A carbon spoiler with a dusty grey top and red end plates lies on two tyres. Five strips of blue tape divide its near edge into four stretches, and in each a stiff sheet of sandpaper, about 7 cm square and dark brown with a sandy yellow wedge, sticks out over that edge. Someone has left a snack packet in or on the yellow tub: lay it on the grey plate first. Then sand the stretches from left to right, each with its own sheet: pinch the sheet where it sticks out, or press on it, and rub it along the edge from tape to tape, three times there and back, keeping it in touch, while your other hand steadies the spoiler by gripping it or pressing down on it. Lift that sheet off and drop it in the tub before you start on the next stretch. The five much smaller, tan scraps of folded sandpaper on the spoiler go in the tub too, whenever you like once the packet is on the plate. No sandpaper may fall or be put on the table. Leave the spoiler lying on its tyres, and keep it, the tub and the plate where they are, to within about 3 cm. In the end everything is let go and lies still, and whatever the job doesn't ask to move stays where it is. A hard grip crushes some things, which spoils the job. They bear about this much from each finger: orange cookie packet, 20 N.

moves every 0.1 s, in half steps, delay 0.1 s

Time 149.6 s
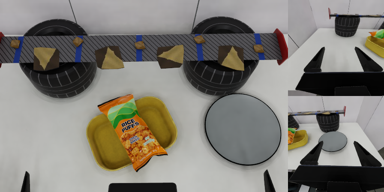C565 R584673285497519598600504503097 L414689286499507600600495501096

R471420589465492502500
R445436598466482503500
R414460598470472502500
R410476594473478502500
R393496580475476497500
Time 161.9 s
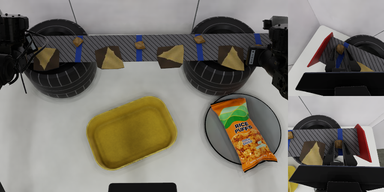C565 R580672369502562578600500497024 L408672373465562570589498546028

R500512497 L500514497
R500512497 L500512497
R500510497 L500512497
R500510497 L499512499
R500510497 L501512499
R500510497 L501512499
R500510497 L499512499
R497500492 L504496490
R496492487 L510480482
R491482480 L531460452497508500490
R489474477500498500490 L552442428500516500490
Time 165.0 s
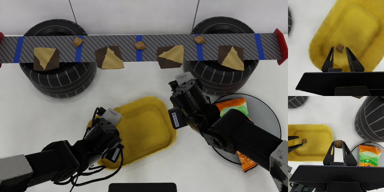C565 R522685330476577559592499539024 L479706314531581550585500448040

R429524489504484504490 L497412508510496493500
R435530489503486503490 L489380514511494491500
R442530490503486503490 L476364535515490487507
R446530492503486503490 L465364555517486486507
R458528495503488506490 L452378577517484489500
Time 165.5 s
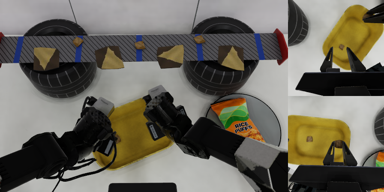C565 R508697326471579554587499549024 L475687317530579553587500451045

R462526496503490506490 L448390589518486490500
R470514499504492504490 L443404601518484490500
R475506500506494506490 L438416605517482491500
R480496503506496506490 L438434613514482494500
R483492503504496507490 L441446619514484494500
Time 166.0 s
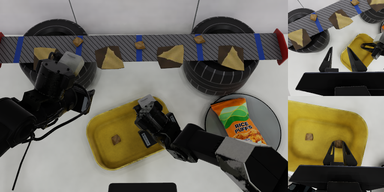C565 R503706324469581550584498554024 L462665338528571565592499460047

R484484507506496508519 L447464619513484496500
R486476509507498507519 L450478616511484497500
R490456507507500507515 L464490588510488499500
R493440504507500507500 L473496564508492500500
R500404506510502510500 L487492533506496500500
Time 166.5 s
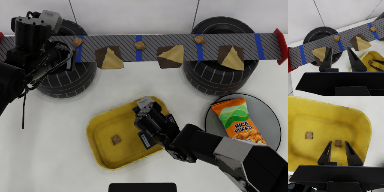C565 R503706323469582548583498555042 L451661361523566571596499470047

R509374508513504513500 L494484517507498499500
R528358528517508514505 L499480507507500499500
R547360544517512514505 L497480503506500500500
R565372562517514514500 L497478503507498499500
R572382572520514514500 L499480504507498499500
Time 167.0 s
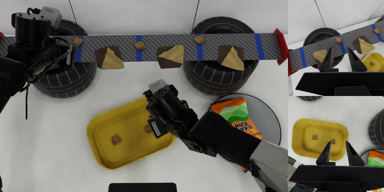C565 R511683327470579554586499551047 L450661364522566572596499471047

R580394582518514513500 L497486503
R581402586518514513500 L499490501
R581416597520516511500 L499492501
R578428606518516510500 L500496500
R571452610516514507500
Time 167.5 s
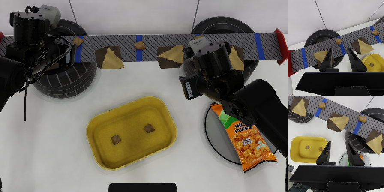C565 R530664346471571564591500542047 L450660364523565573596499471047

R564464611517514506500
R547472586514510506500
R530474561514506506500
R514474531513504504500
R506472514511502503500
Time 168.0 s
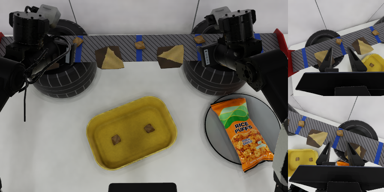C565 R542663365475568569594500534047 L450659364523564573596499471047

R501468507511500503500
R501468507511500503500
R500470506510500501500
R500470506510500501500
R501478504508500503500
R500488503
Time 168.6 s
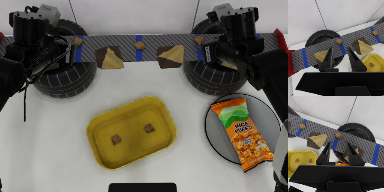C565 R542660366474565571594500534047 L450659364523564573596499471047

R501494501
hold
hold
hold
hold
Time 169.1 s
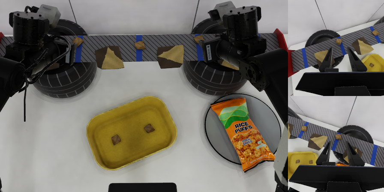C565 R542659366474564573594500534047 L450659364522564573596499471047

R497510508 L501510510
R493520518 L504520521
R487542535 L510542535
R482562550 L513566549
R485568541 L512576542
R490564527 L507574530
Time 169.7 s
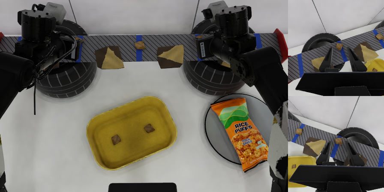C565 R539666373474563573594500534047 L452665372523562575596499471047

R494546511 L503554514
R499526504 L500536506
R499518499497500500460 L499518501499500501460
R500512497496500499460 L497512497497500500460
R500512497496500499469 L499512496497500500466
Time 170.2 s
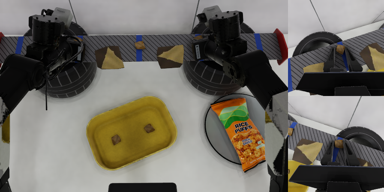C565 R539672376474562574594499534032 L453673375523562575596500471033

R500512497496500499477 L497510497496500501474
R499512499496500499477 L497512497496500501474
R499512499496500499477 L499512499496500501474
R499512499 L499510499
R499512499 L499510499
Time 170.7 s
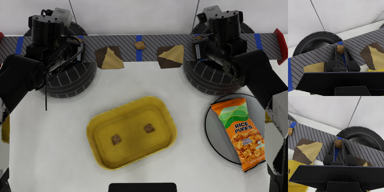C565 R539672376474562574594499534024 L453673375522562575596500472026

R499510499 L499510499
R500510497 L499510499
R501510499 L499508499
R501510499 L499508499
R501508499 L500508500
R499508499 L500508500
R499508499 L500508500
R501508499 L500492492
R501508499 L500476483
R501508499 L508458449497504500490
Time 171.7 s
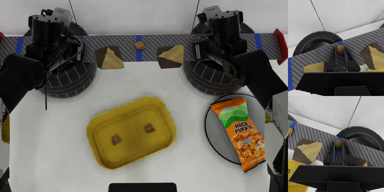C565 R539672376474562574594499534024 L452673374522564574596500472026

R499508499 L517438421497508500490
R500500494 L533446392500512500490
R500492489 L546450380504514499490
R500482480 L555470374504514499490
R498472473497498500490 L557482377506516497490
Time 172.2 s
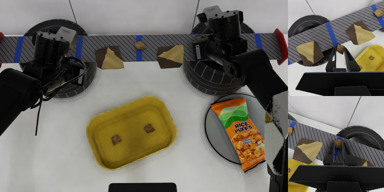C565 R539672375474564573594499534024 L457672352523573565594501465026

R491462460 L563506385504518496490
R486450452503496503490 L566520394501516496490
R476454439504494501490 L569540405500516497490
R474454435506494503490 L572554416501518499490
R469464429503492503490 L562570429500516497490
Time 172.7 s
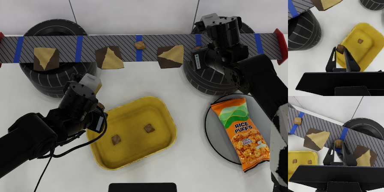C565 R536670364474569568593500536024 L471683326528577558589501455026

R467472428501492501490 L556576437500516497490
R463484429503492500490 L539570455499512499490
R459492431504492501490 L531560466499512499490
R454498435503492503490 L523534483501508496490
R454500438503492503490 L517514491503504494490
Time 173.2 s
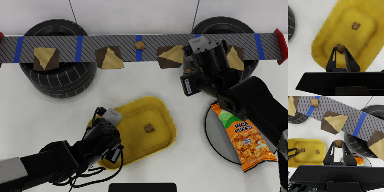C565 R528672347472573563591499542024 L479704313531580551584501446026

R452506447503492503490 L516490501506502491516
R447512451503490503490 L516476504506502491516
R445520456501490501490 L514458503506498489513
R446524461501492501490 L513444501507494487500
R446528466501492504490 L510416501510482476482
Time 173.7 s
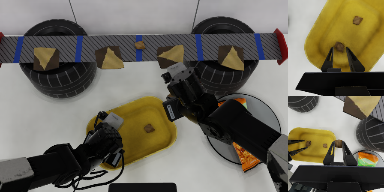C565 R517680334470575558588499547024 L479706311530582549585501447041

R445536468500492503490 L504398501511470466481
R452540472500492503490 L493394507514460458490
R456540476500492503490 L486398511515456453500
R465538479500494503490 L475410520514456452500
R466536480503494503490 L466418526515456450500
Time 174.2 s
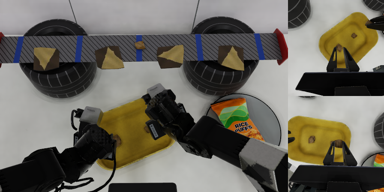C565 R507694326468579553585499553024 L475691312529573562596481478023

R473530485503494503490 L454426536517454449500
R476524487501496504490 L449432537517454449500
R482514493503498506490 L445436541518454448500
R483506494503496506490 L445438541518456448500
R486496497503498506490 L441442543521458448500
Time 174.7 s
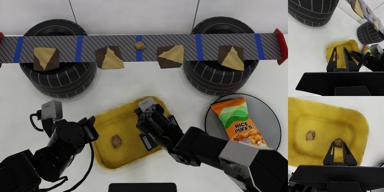C565 R503705322468580550583499556024 L463680321525557579583446513023

R487492501504498507490 L441442543522458446500
R487482504506498508520 L437448541522460446500
R490476504506500506520 L435448540524462448500
R490458501506500508515 L431452539525462446500
R492442500506500508500 L431454539528464446500
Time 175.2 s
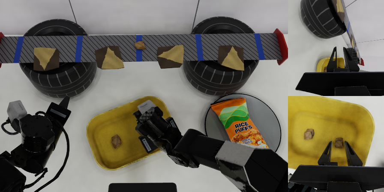C565 R503707321468581549583498556041 L447673331513538592545415528023

R494404506511500511500 L432460534528468449500
R494370509516498515500 L434466533528472452500
R495352531520498520500 L451474524522480466500
R496350552523498520500 L466480517517486477500
R498362576524500521500 L486478509513494487500
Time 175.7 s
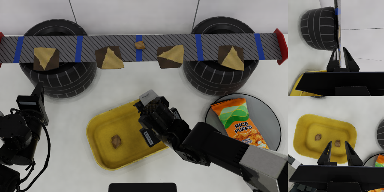C565 R503687323464576554581498558042 L433669339500520598504402520023

R496372589524500521500 L497476503510500496500
R498392605523502520500 L503472500510502496500
R498404616521502518500 L501470499510500496500
R501430619520502517500 L501472499510500496500
R501446619521502518500 L503470500510500496500
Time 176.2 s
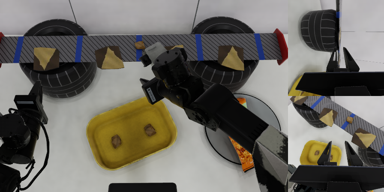C565 R502664346454563563581499559042 L431670339499519598502402519023

R502464589517502514500 L503478500508500497500
R502470564516502510500 L500484500
R500470531510500507500 L500492500
R500466511510500507500
R500466503509500506500
